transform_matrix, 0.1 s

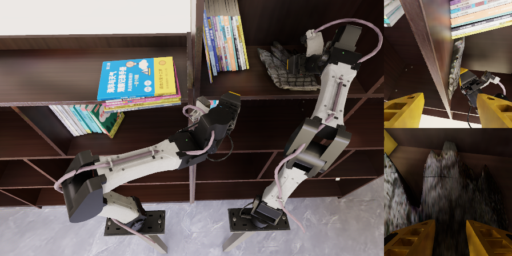R 454 -366 33, 79 17 -59, 20 -98 -3, 30. L 276 -118 24, 86 -49 -15, 15 -5 99, 52. Camera -166 19 549, 56 -1 -83, -3 -100 0
right matrix: 0.583 0.195 0.789 0.454 0.095 -0.980 0.172 -0.366 0.807 -0.025 -0.590 0.033; gripper: 0.030
left matrix: 0.493 0.147 0.857 0.276 0.869 -0.051 -0.492 -0.118 -0.028 0.988 -0.153 0.024; gripper: 0.052

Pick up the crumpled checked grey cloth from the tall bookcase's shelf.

right matrix: 0.629 -0.006 0.778 0.437 -0.023 -1.000 0.011 -0.353 0.777 -0.025 -0.629 0.030
left matrix: 0.493 0.147 0.857 0.276 0.869 -0.050 -0.492 -0.118 -0.030 0.988 -0.152 0.024; gripper: 0.051
